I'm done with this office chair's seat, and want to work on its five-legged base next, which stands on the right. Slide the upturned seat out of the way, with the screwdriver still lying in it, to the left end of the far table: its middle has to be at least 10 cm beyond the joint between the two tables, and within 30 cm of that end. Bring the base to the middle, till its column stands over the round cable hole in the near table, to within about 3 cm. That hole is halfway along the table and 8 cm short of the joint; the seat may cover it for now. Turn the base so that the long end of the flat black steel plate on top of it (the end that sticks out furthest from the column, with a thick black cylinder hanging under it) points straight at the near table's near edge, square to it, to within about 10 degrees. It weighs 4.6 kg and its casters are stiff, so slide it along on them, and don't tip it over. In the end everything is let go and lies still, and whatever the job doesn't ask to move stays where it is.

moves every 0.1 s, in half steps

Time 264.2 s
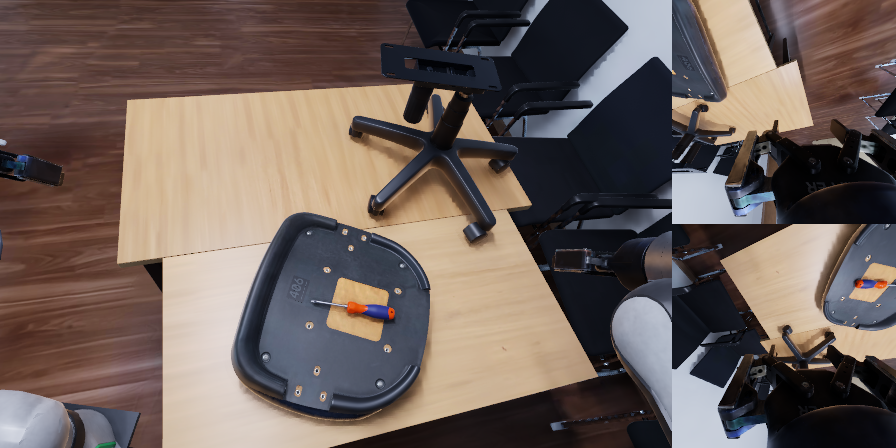C556 R618630325504589545400500509088e591584178 L398627348505588547401499511088e397585198

R483538495494476499500
R464576490489454496500
R447614485483432495500
R437632484481420495500
R433638487481414493500
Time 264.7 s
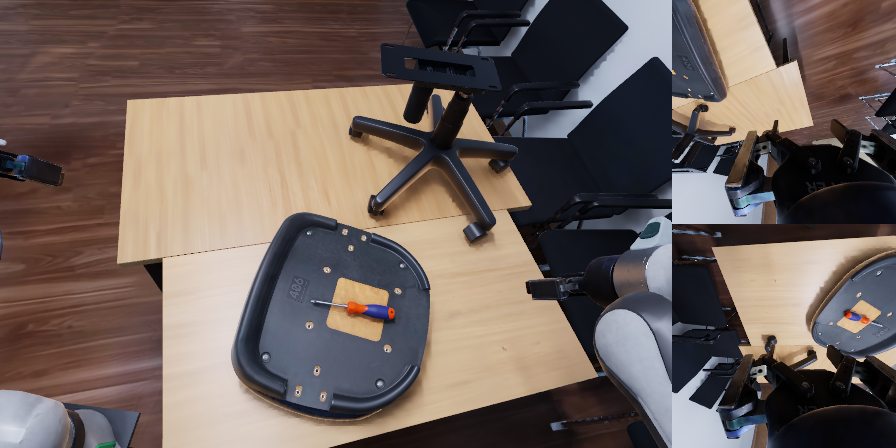C556 R611646321493593536403501476088e599583179 L398627348505588547401499511088e397585198

R434638491481412493500
R436636491481412493500
R440636492480414491500
R442638492480414491500
R444640491480412489500
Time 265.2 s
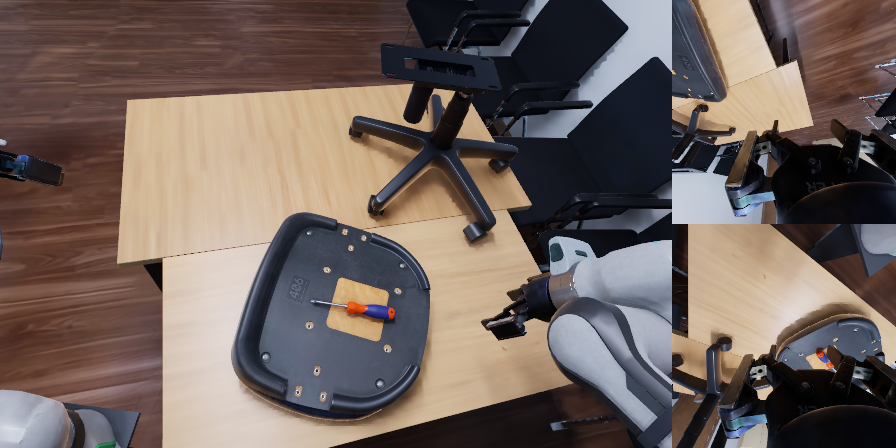C556 R598672317481597516431498428088e613575192 L398627348505588547401499511088e397585198

R448638492480416489500
R450634492480418489500
R461616496482430489500
R471598499484440490500
R487560508490462491500
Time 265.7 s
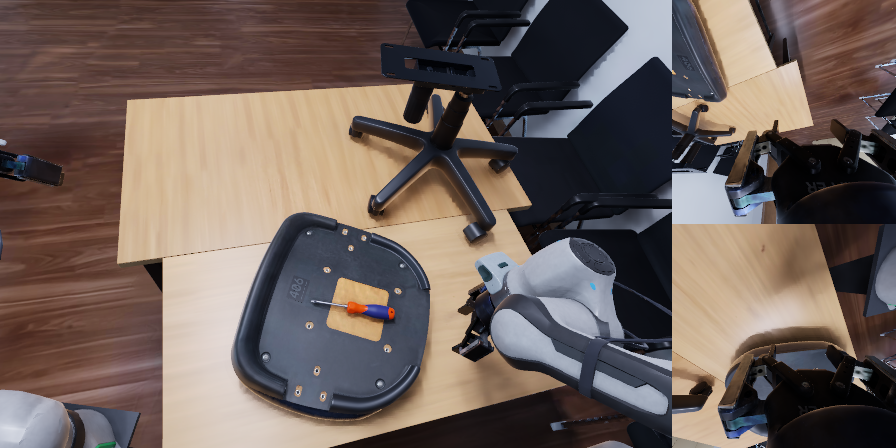C556 R588694313482598496469490405088e618563219 L398627348505588547401499511088e397585198

R498530514495478495500
R503508516500490498500
R500496514502494502500
R498494511
R497494509
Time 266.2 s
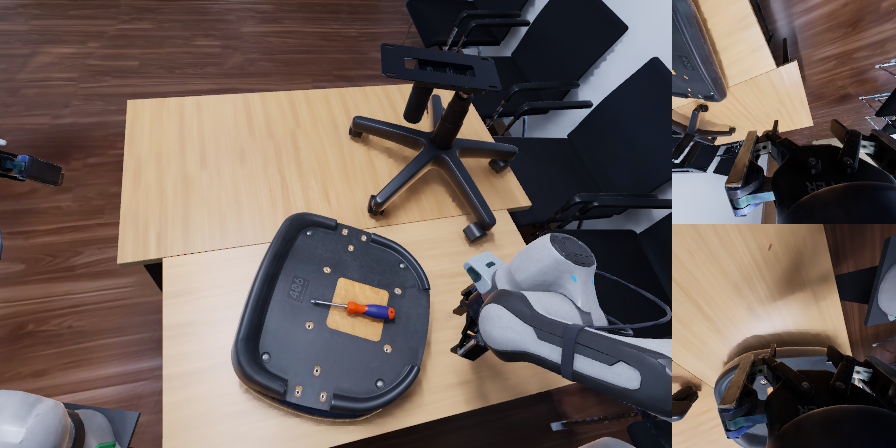C556 R588697314485599493475489404088e616561226 L398627348505588547401499511088e397585198

R497494509
R497494509
R497494509
R495494509
R495494507
R495496505
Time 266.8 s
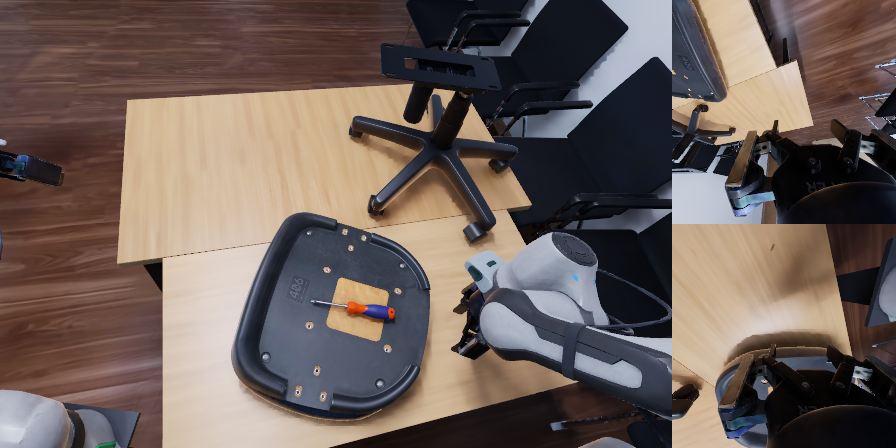C556 R589697315485599493476490404088e616561226 L398627348505588547401499511088e397585198

R494498503
R494498503
R494498503
R494498503
R494498503
R494498503
R494498501
R494498501
hold
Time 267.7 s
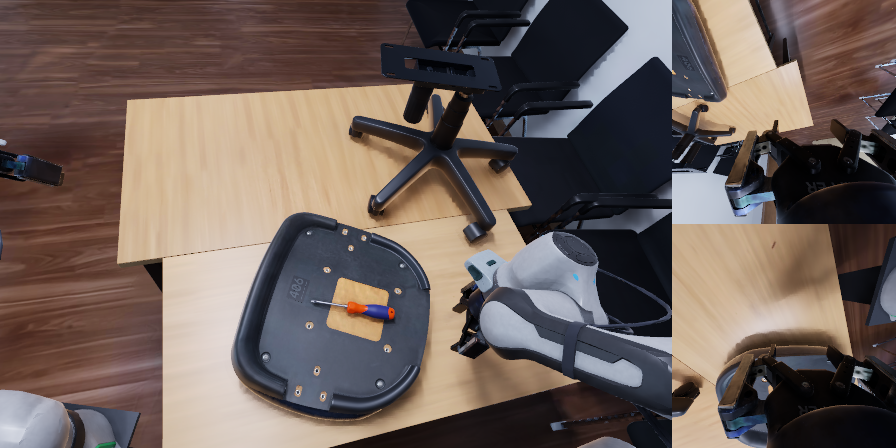C556 R588697315484599494476490403088e616561227 L398627348505588547401499511088e397585198

hold
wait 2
R498534500
R494570501
R490602500
R491624495495500495500
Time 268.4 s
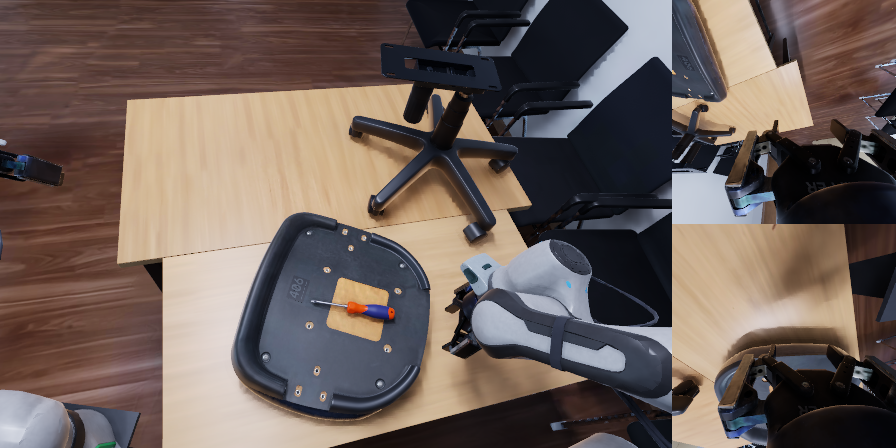C556 R584703316479598496476491403088e614560234 L398627348505588547401499511088e397585198

R493618497494498491500
R498602500494498487500
R497568507495496485500
R490538514498496486500
R472516517498500490500
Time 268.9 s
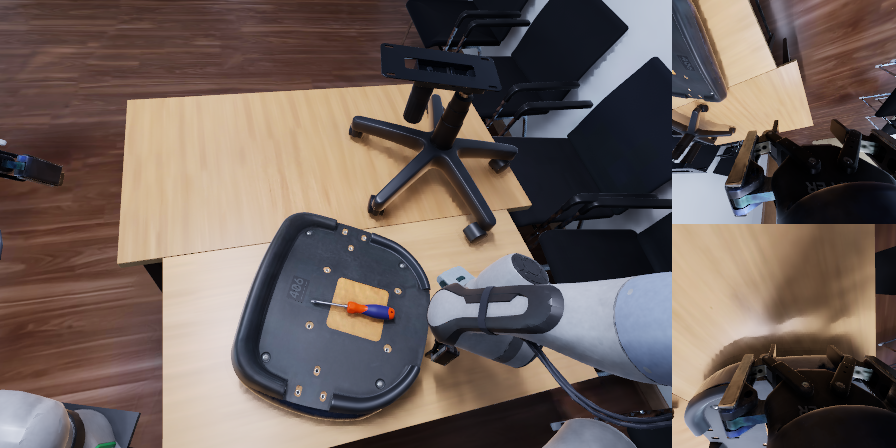C556 R580717316483598494476489404088e599559255 L398627348505588547401499511088e397585198

R456506515499504496500
R435504511502510498500
R415504510502514498500
R386500519504518499500
R363498527506524499500
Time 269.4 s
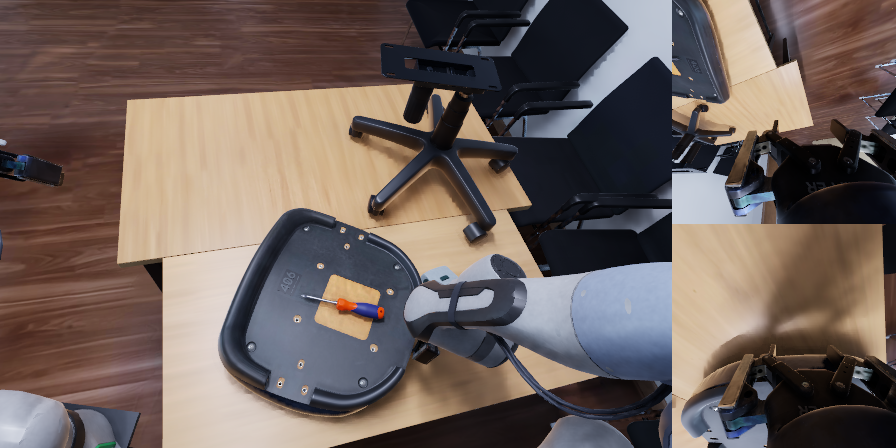C556 R570718317482598495469490406088e591560257 L398627348505588547401499511088e397585198

R338496537508526499500
R323496544510530498500
R311498556512534498500
R304500565514538500500
R303502582514538500500
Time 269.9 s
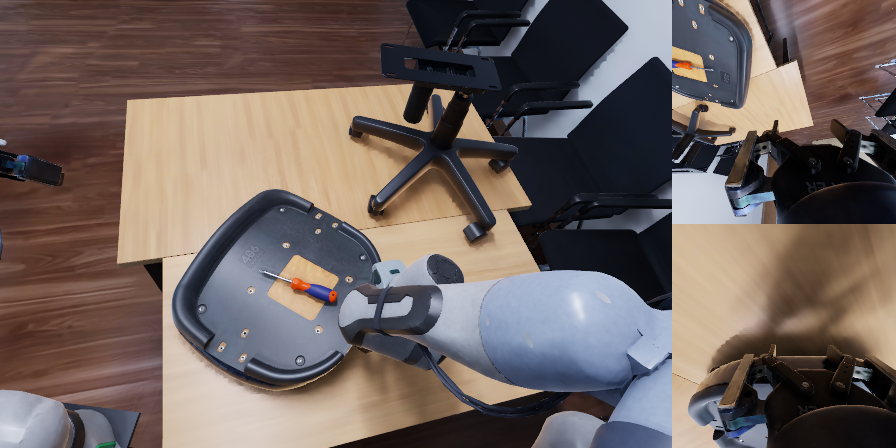C556 R540717322481598505453495412088e574563258 L398627348505588547401499511088e397585198

R303504594514538498500
R307504607510536498500
R311504621508534497500
R320506634506532497500
R327506643506528497500
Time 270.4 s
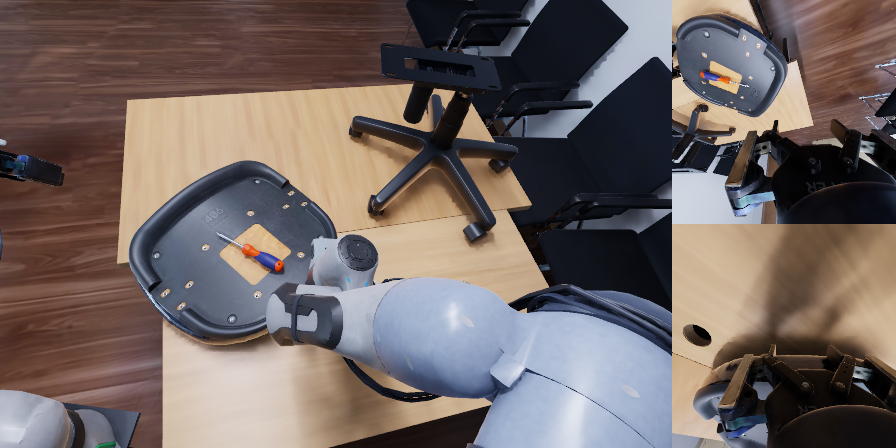C556 R506717337483598511436497423088e554573259 L398627348505588547401499511088e397585198

R335508655506526497500
R343508662505524495500
R348508669505520495500
R353510677505518495500
R359510686508516497500
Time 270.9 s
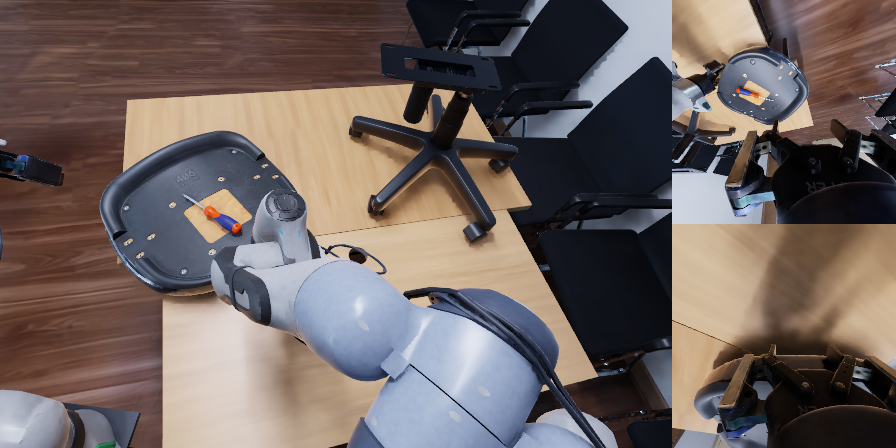C556 R478717359484598512429497430088e537590266 L398627348505588547401499511088e397585198

R364512691510516498500
R367514697517516505500
R369516696522514511500
R392518668520512513500
R417518636518510511500
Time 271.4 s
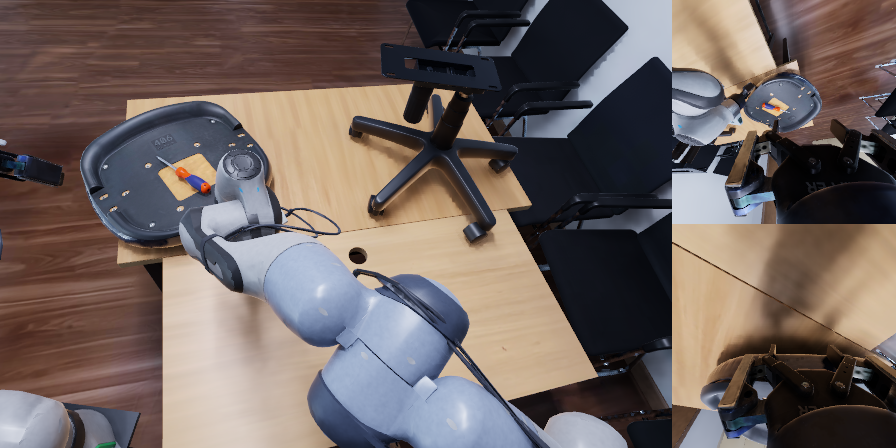C556 R455716386479596521426499433088e530613280 L398627348505588547401499511088e397585198

R448516600513510506500
R468512574509510505500
R501478532506508501500 L526510510500504500500
R531444501506508501500 L552518520500506500500
R582406478504508499500 L595532537502512498500
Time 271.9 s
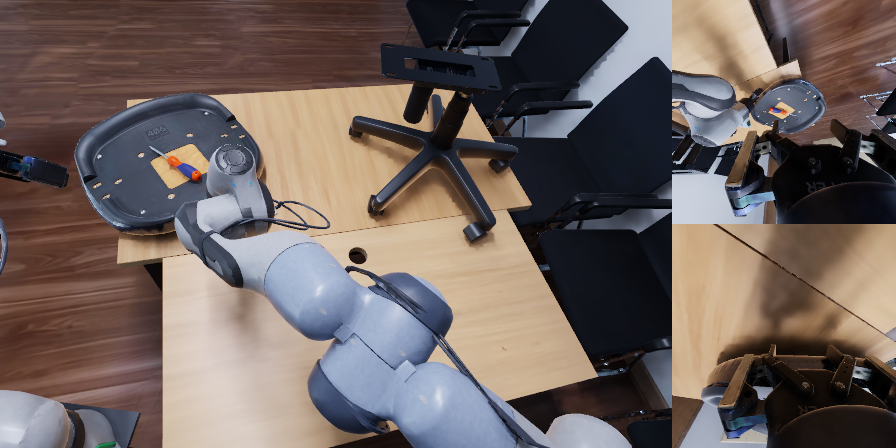C556 R449715393476594526425499434088e532620284 L401628349505588548401499513088e396584199

R627376460502510500500 L630544549501514496500
R690376462500510498500 L665558564499518494500
R739394460493510497500 L686568572497520494500
R769422457491508495500 L702574580497524494500
R775442456489508496500 L709578585497524494500
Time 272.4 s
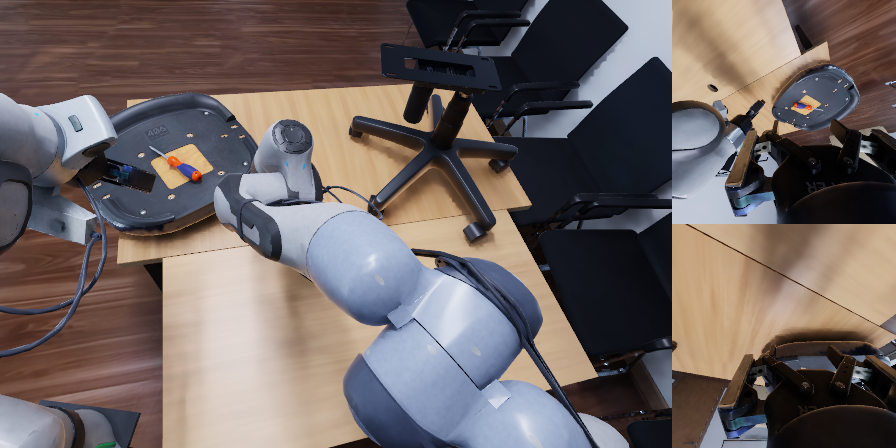C556 R479693395476592531420499439088e542592277 L431638359512586549403499526088e393573213

R767448457491506497500 L711576588495524495500
R755446459492506499500 L712574592495524495500
R748444465494506499500 L714572594495524493500
R742442470494506501500 L717572595495524493500
R738446482496504501500 L719574595495522493500
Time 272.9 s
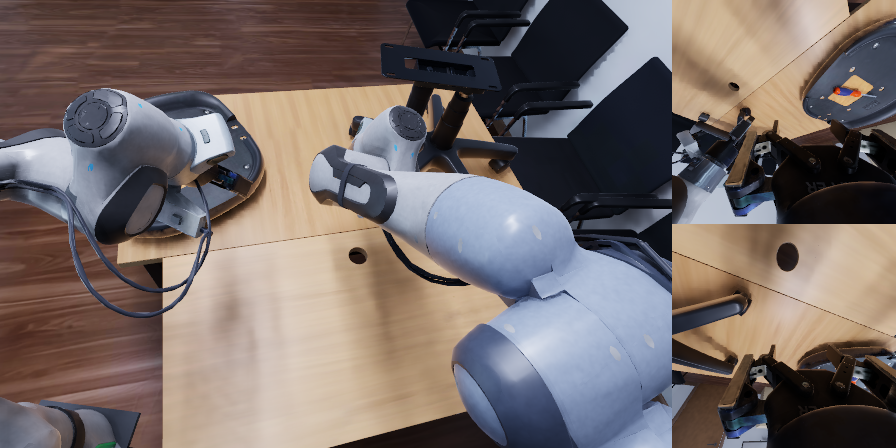C556 R526681396477593530417498445088e564573274 L468652373522586546409501541088e403559246

R736454493496504501500 L719574595497522492500
R731468512494504501500 L717576595497524494500
R728482527494504501500 L713578598499524494500
R717500551494504501500 L708582603499522494500
R707516575494506503500 L708586603501522494500
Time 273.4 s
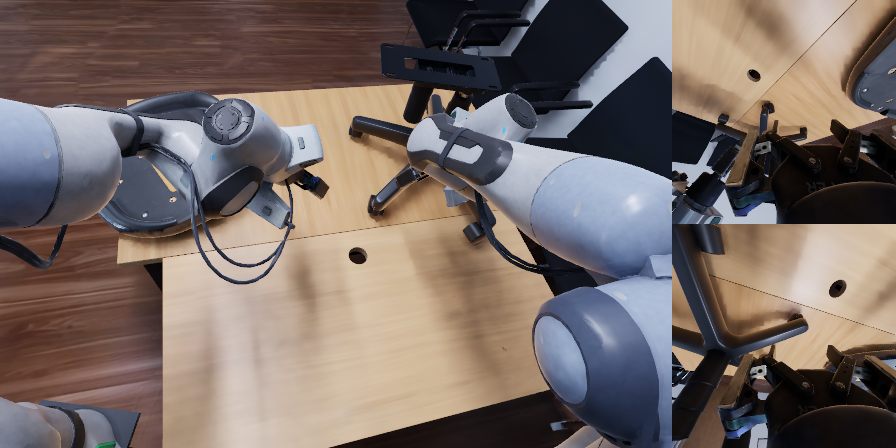C556 R571675402477592531415496448088e580568276 L506666386531586541417504555088e418563282

R693530597494506503500 L707590599501522494500
R686546619494508501500 L704592594501522494500
R659568625494506501500 L681586587503520493500
R635586627494506499500 L660580581503518495500
R594592612494504499500 L625564570504516499500
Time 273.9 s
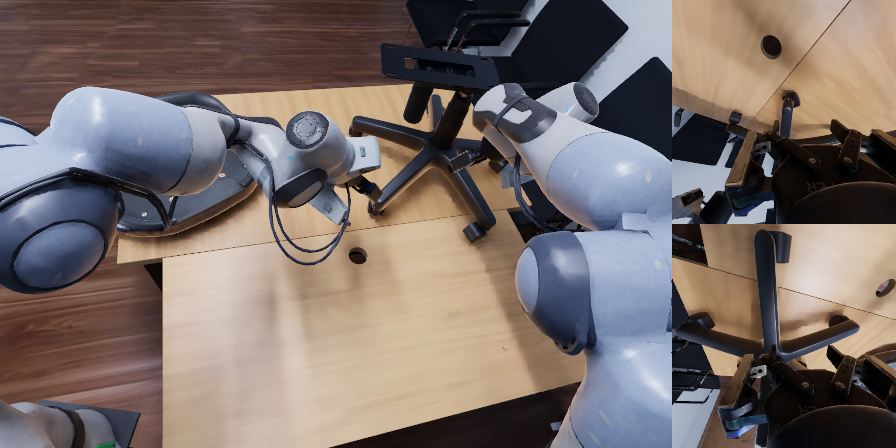C556 R604679420477592532412494452088e586578292 L539682398540584535425509566088e433582307

R565588597 L602548562504514501500
R533564565 L564524546507510503500
R515540538 L538508532507506503500
R507520517 L517498519505504503500
R505508505 L506494513505504505500
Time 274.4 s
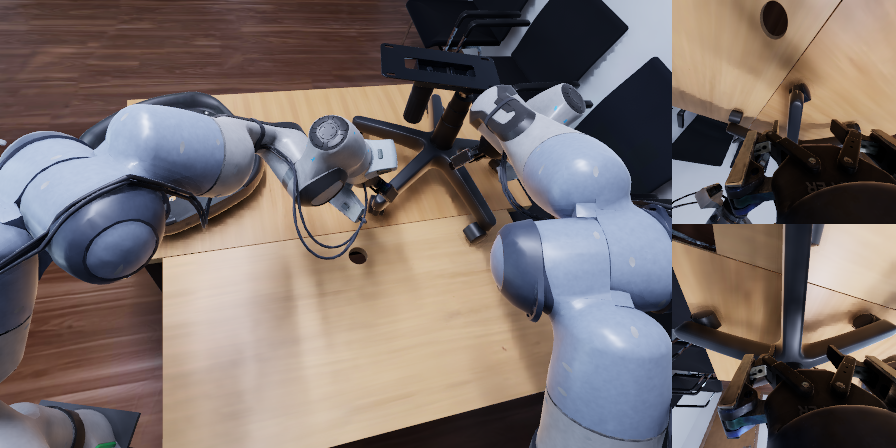C556 R609688431478593531412495452088e588590303 L550688404543584534428509569088e440592314

R508506499 L504492510503502506500
R510508496497502505500 L503494508503502506500
R511512494497504505500 L503496508503502506500
R511512494497502505500 L503498506503502504500
R511512494496502503500 L503498506503502504500
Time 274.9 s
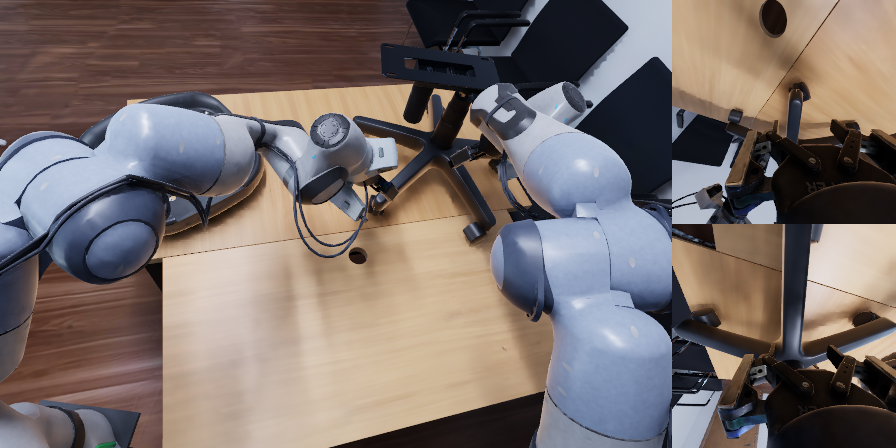C556 R609687431478592531412495452088e588590303 L550687404543584534428509569088e440593314

R511512494 L503498506503502504500
R509512494 L503498506503502504500
R509512494 L503498506503502504500
R509512494 L503498506503502504500
R509512494 L503500506
R509510494 L503500504
R506508497 L503502504
R502506500 L501504504
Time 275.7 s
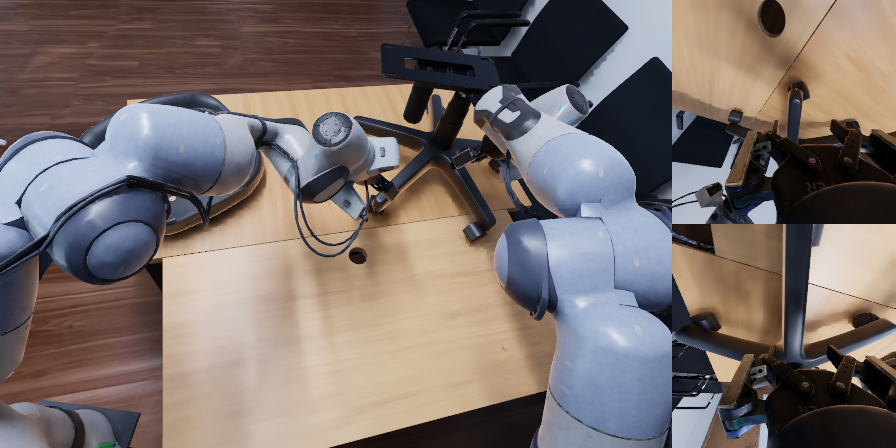C556 R610688430477592531412493453088e589590303 L550687404542584535428507569088e440593314

R500504500 L501504504
L501504504
L501502504
L501502504
hold
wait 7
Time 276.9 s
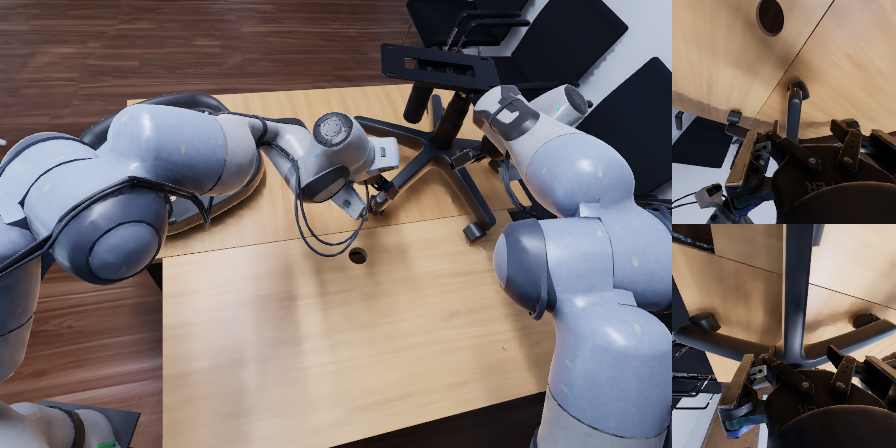C556 R610689431477592530412493453088e589591304 L550687405542584535428507569088e440593314

hold
hold
R498518500 L522514511
R498534500 L546528521
R496550501 L570550533
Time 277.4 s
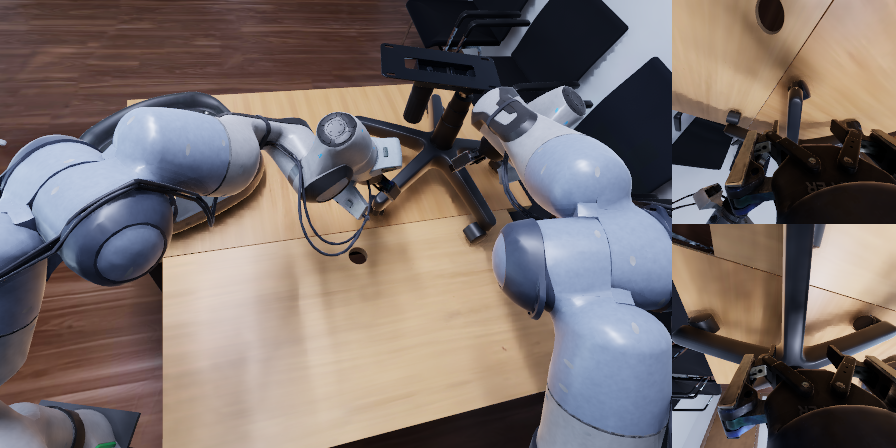C556 R610691430477593529412493453088e589591304 L552689406541584535428506569088e442596315

R494558503 L590566540
R497556507 L581584537
R497552509 L566596533
R499542508505502503500 L541592526
R497534509507502503500 L523582518
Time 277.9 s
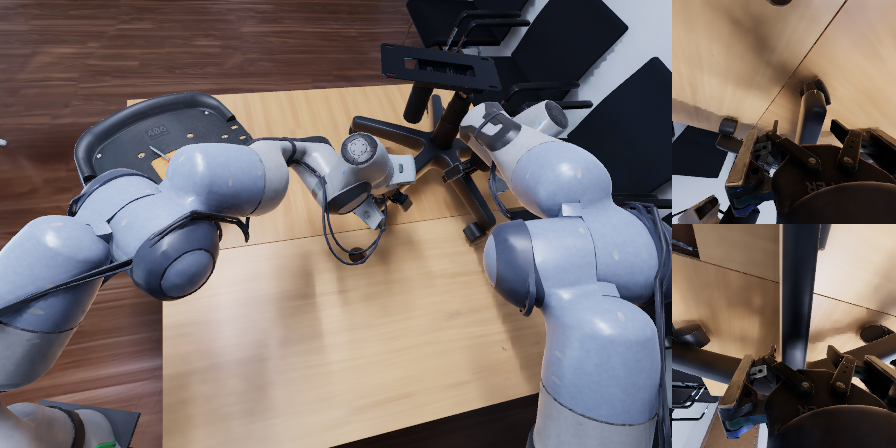C556 R609702429479594527412493453088e589595307 L563705409540585534429506570088e451614318

R498526511507502505500 L515558516
R498520511507502505500 L510540512
R484512503507500505500 L520516499
R473504496509500505500 L530502485
R466500481509500505500 L532498462
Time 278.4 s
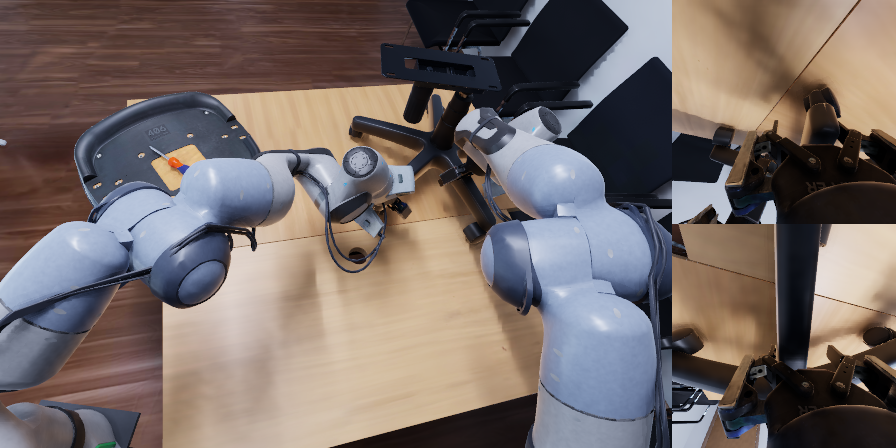C556 R607706429478594527412493454088e589597308 L566712409541585535429505570088e454621318

R467498463509498503500 L532500448500496498500
R477496445509496503500 L524502437496492501500
R478492431507492505500 L527502418492492501500
R478490418503490508500 L530502400488490502500
R477488409502490510500 L530502388486490502500
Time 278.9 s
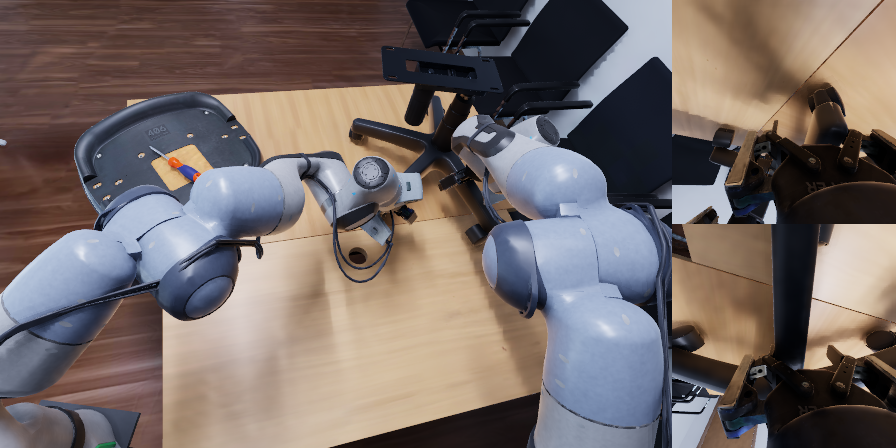C556 R608707426480593530413498451088e588594306 L568712405537585538426502568088e458620315

R472488405502488512500 L528502380485490505500
R468488404502488514500 L526502378485490505500
R500500500500500500500 L500500500500500500500
R500500500500500500500 L500500500
R497500507 L497500507
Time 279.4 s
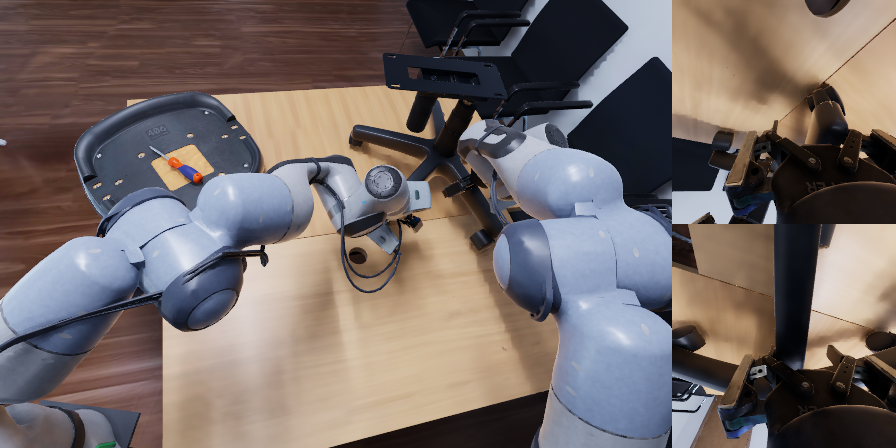C556 R610706422479593530415498448088e589591304 L570713400534586538425500566088e460618312

L497500507
L497500507
L497500507
L497500507
R486498488 L501500494
R470492479500502502500 L504502477495500497500
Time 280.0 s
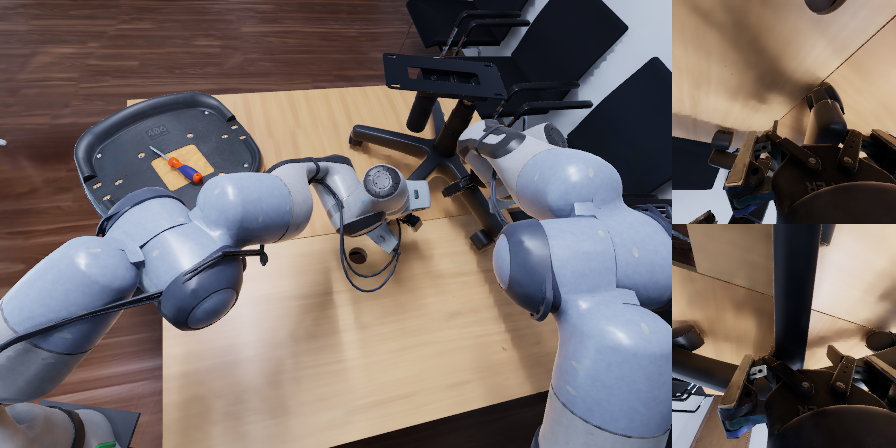C556 R610707422479593530414498448088e589591304 L570712401535586538425501567088e460618312

R469492463501500504500 L507502454494498499500
R469492446 L508502436492496499500
R470490432501494506500 L511498421492492499500
R472490419499492508500 L514498404490490500500
R472488407500488512500 L518498390488488502500
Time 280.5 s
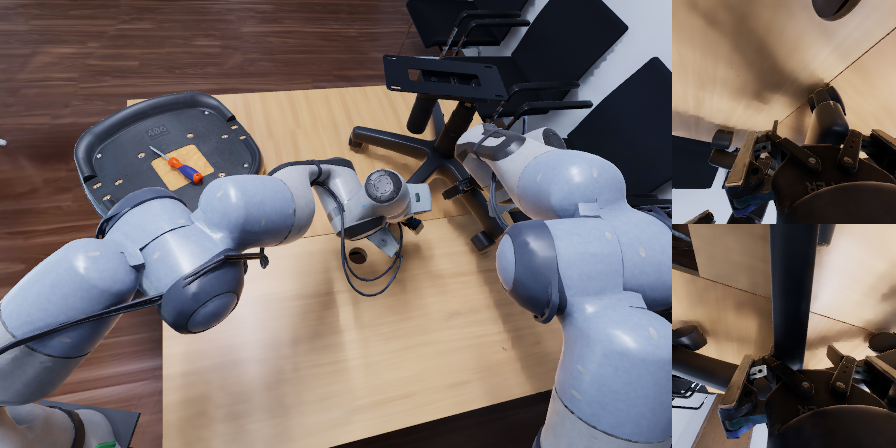C556 R610707419481593532414500448088e590589302 L571713398534586538424501565088e461616310

R472488403500488514500 L521498381486488502500
R470486404500488514500 L522498379486488500500
R466486404500488514500 L520498379484488501500
R464486407500488514500 L519498381484490501500
R460484407502488514500 L519498381484490503500
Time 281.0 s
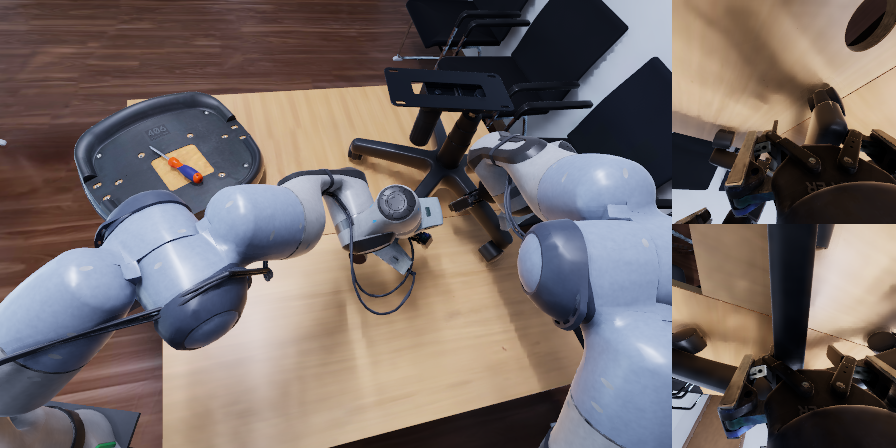C556 R613707410477592531417498444088e593584298 L574712386532587537421504561088e463612305

R460484407502486514500 L519498383486488502500
R458486408502486514500 L521500381488488502500
R458484408504486513500 L523498383488486502500
R458484408505486515500 L523498383490486502500
R458486406507486515500 L525498382490488500500
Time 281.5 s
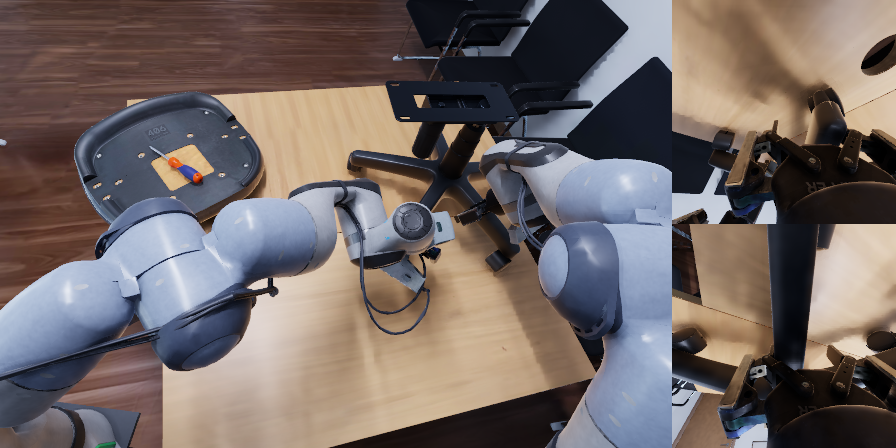C556 R615707401474591531420498440088e595580294 L577712375529588537417504556088e466609299

R456486406509486515500 L525498382490488500500
R456486406509486517500 L525498384490488500500
R500500500500500500500 L500500500500500500500
R500500500500500500500 L500500500
R497500505 L494500515
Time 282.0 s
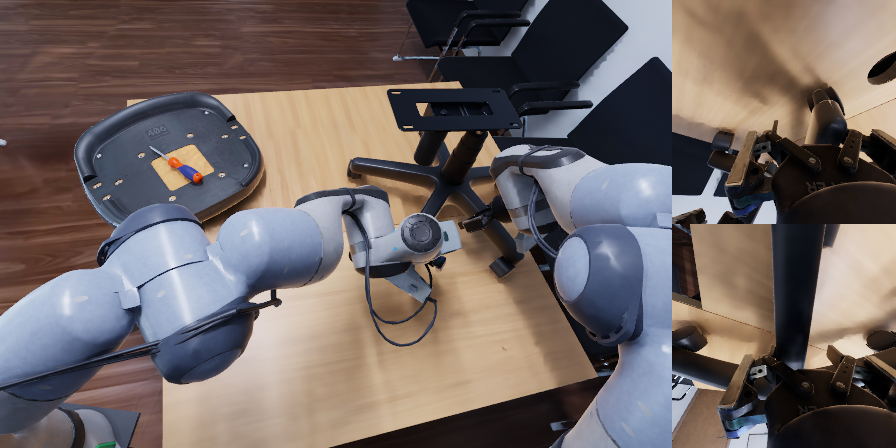C556 R616707398471590533422498437088e597577292 L578713371527589537416503555088e467608297

R496502501 L494500513
R500504498 L496500511
R500504498 L499500506
R500504498
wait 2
R488498490 L509500492
R475494484 L518500485498498498500
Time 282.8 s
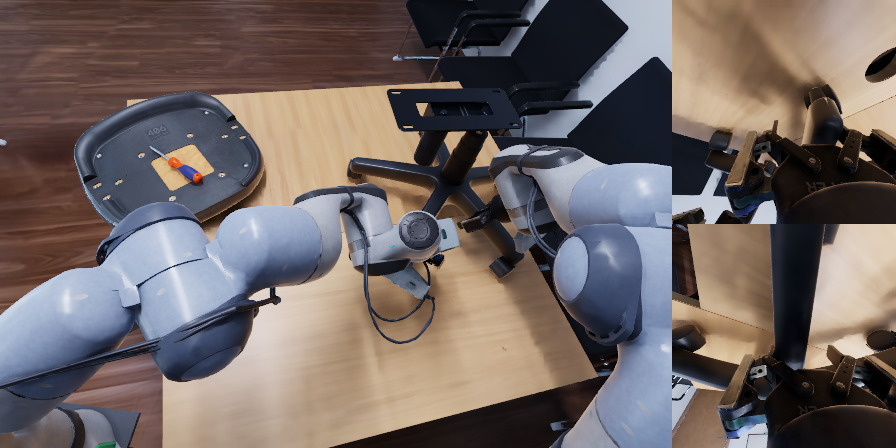C556 R615707398471590533422498437088e597577292 L578712372528588538416503555088e467608297

R469492471498500502500 L520500464
R464492457 L521502446496496499500
R466492443499496504500 L520502436494492501500
R468492430499492504500 L522500423492490499500
R468490416499490508500 L525500407490488500500
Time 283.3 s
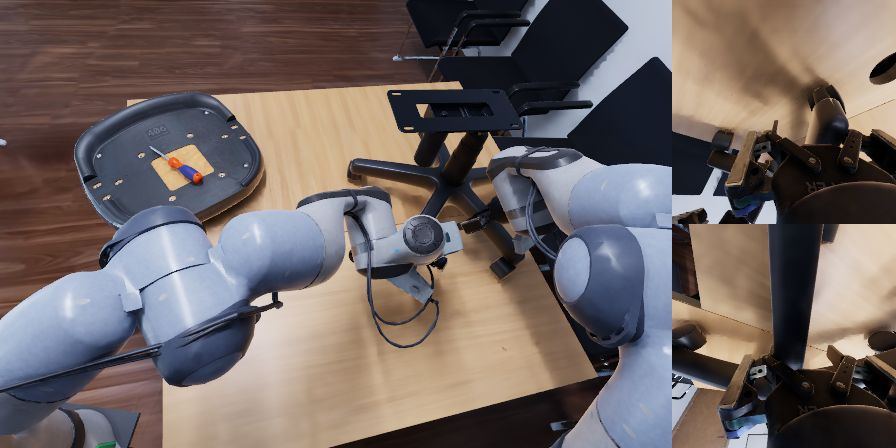C556 R615707397473590533423500437088e597577291 L579712370527589538416503554088e468609296

R470490408500488510500 L529500396490488500500
R468490408500488512500 L529500396490488500500
R465488413500488512500 L526498400490490500500
R472478440500490512500 L502472425492496499500
R500500500500500500500 L500500500500500500500
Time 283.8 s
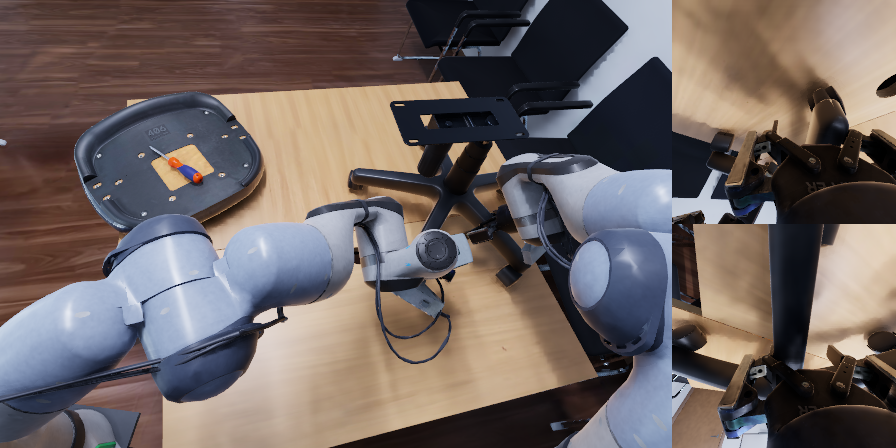C556 R618707390471590533425500434088e599574288 L582713362525589537414503551088e470608292

R500500500 L500500500
hold
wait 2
R504482499 L493470497502506500500
R506464499498502498500 L485440494504512501500
R512438490493512497500 L464398494511532502500
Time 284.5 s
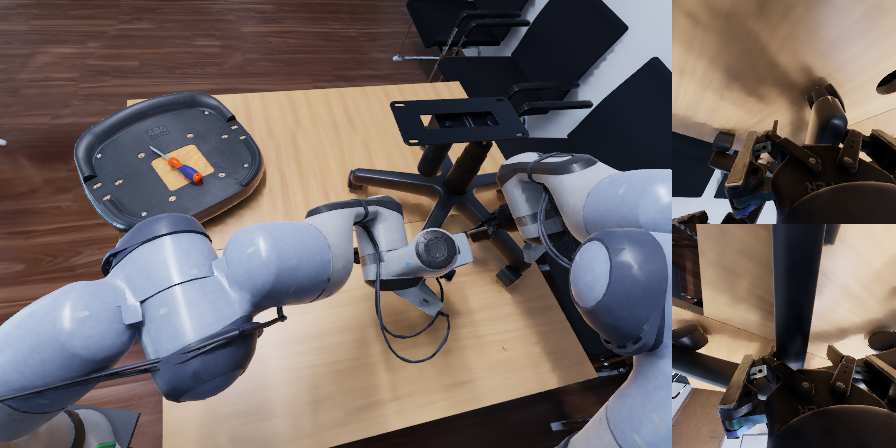C556 R618706391472591532424500435088e599574287 L582711363527589538416502554088e468606293

R519412479491522495500 L444360491515548504500
R529398455487532496500 L403374526519562507500
R535394429485536496500 L366406561520568511500
R546424399483540497460 L347446593520570513500
R552454378481542497460 L346476609520572511500
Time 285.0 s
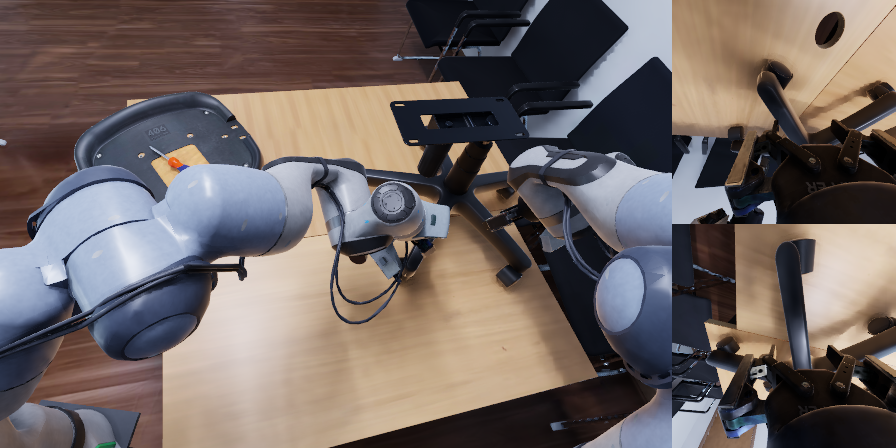C556 R628692386484595528412500452079e599568278 L569693378539584537444489582088e454593301

R557484367481542497460 L368494618520574509500
R559500366481542497460 L392500619520574509500
R556506375483542497460 L428508628519574507500
R551506382483540497467 L460520636521574505500
R541504396485536496479 L491534637519570503500
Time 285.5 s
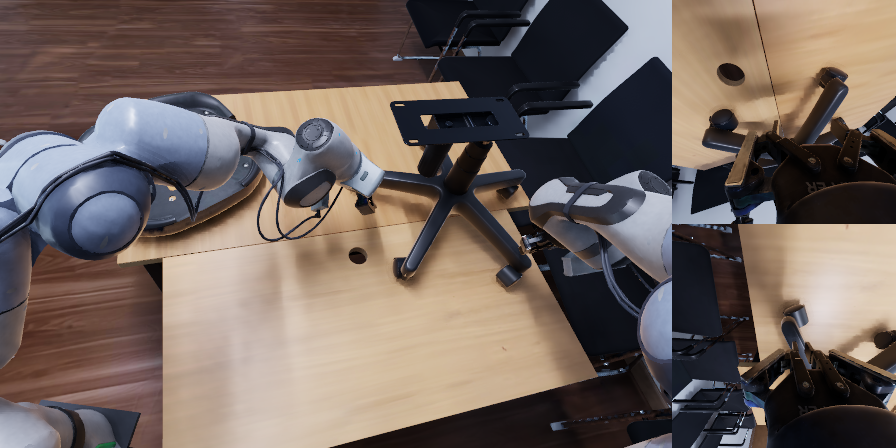C556 R644693366496598517402500478017e602563269 L547693406548583529489473596088e433598322

R535500405488532498495 L511540640516566501500
R523498421492526499500 L524538620512554500500
R515496433494522501500 L529534601510546498500
R502494451498514502500 L530520558506528499500
R492492465501508504500 L530508523502516498500
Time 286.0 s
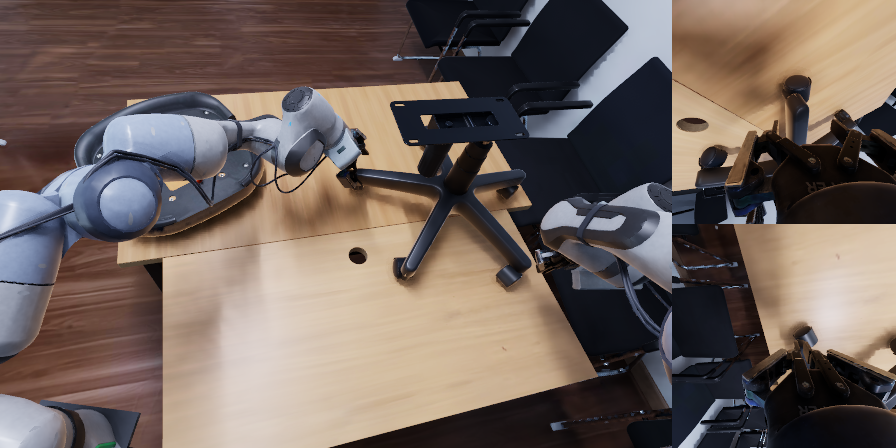C556 R651695355501599511400502494014e603562265 L545700428555581520518465592088e429621334

R486492476 L530496497500508500500
R484490478 L532488483500506500500
R485490480 L529484477498506502500
R485490480 L525486478498506502500
R485490480 L521490478498506502500
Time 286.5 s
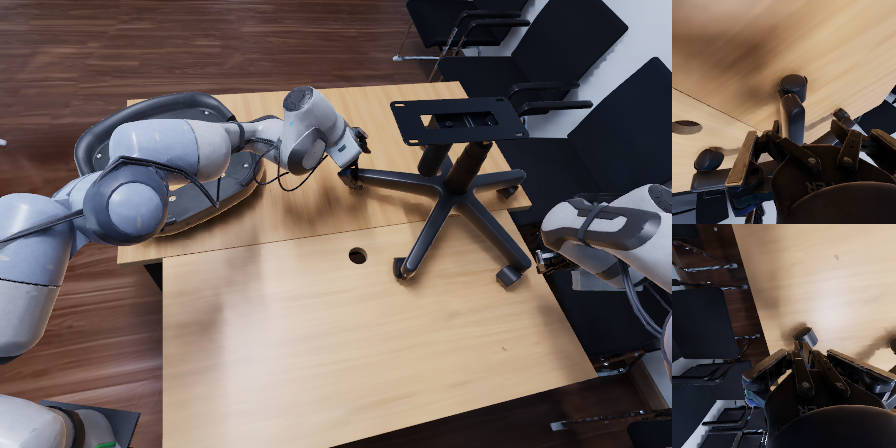C556 R651695355501599511400502495014e604562264 L546700429556581521518464591088e430624334

R485490480 L519492479498506502500
R485490480 L519492479498506502500
R487490482 L519492479498506502500
R490492488 L519492479498506502500
R493494493 L519492479498506502500
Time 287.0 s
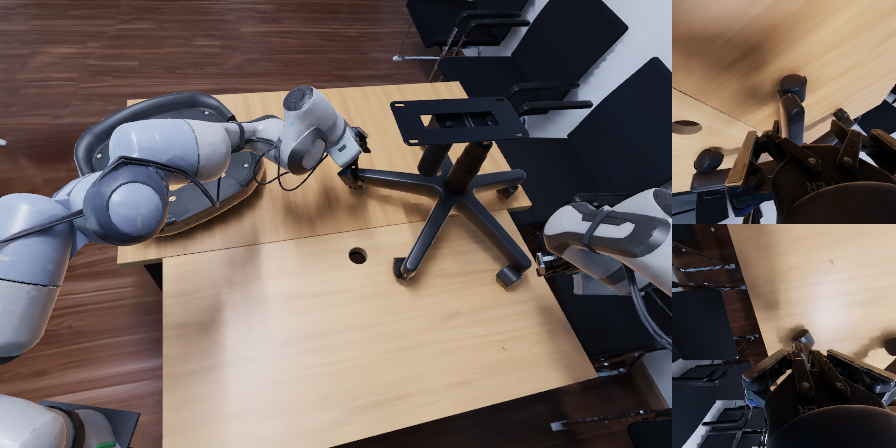C556 R649694353500599512400500495014e604561261 L546700429556581521519464591088e431624334

R496498499 L519492479498506502500
L517492481
L512494488
L505498493
hold
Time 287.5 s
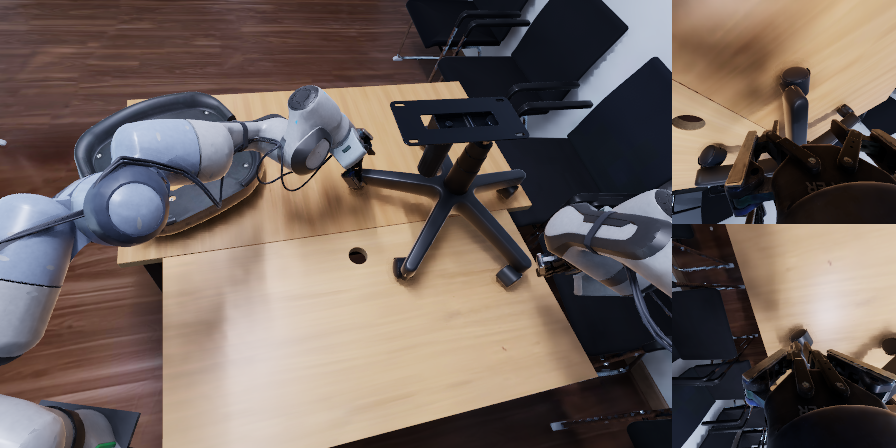C556 R649693352499599513400500495014e604561260 L549699427556581519521464591088e431624333

hold
hold
hold
R504530499 L502530500502500502500
R506558499 L506558501506500501500
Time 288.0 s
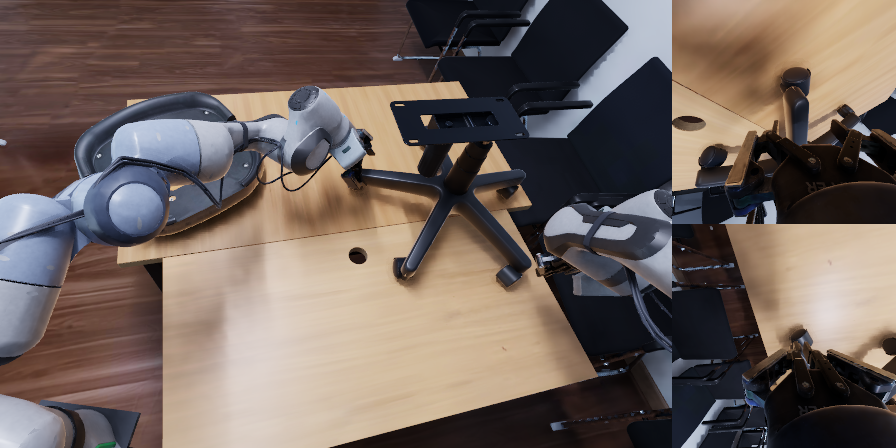C556 R649694352499599513400500495014e604561261 L549700427555581519522464591088e431625333

R507578503 L506580499506500499500
R505592507 L508590501506500499500
R508588513 L507578503
R509578515 L505562505506498497500
R511554529 L499534494506498497500
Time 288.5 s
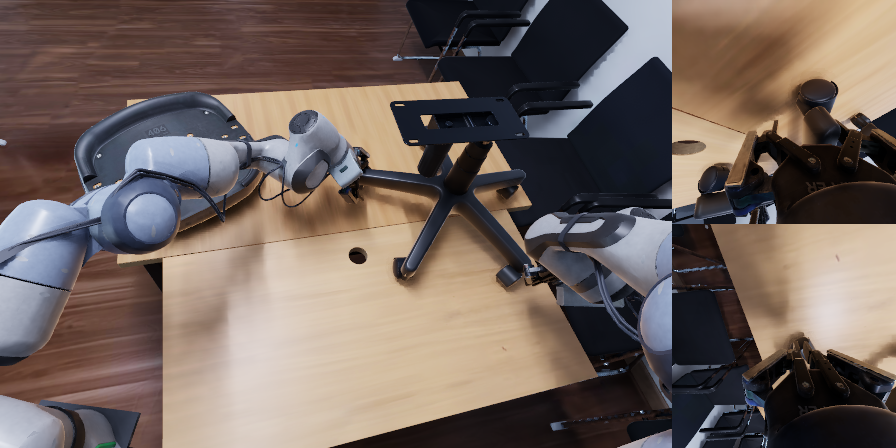C556 R648706351500599512400501496014e602564270 L549715425555581519522464591088e433631334

R510532545 L492514479506498499500
R516516560 L483500460504496499500
R521512567500494502500 L470496444500492502500
R529514566498484502500 L457496426489484506500
R535518565497476505500 L449496411481478509500
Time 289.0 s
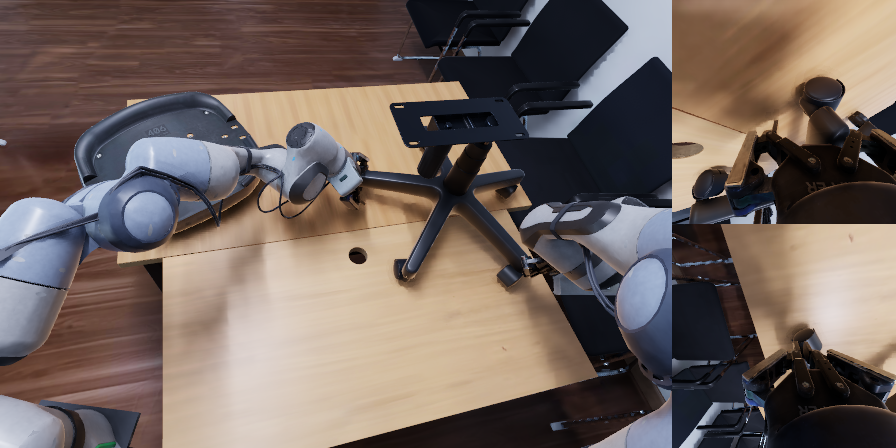C556 R650707358501599512400502492014e602567276 L550715422557579523516462591088e432628334

R540520570499472504500 L445496400476476512500
R542518582500470502500 L444498394474472513500
R538516591502470502500 L443500392473470511500
R531516598502468502500 L445502392473468511500
R523516602503468504500 L448502393473468509500
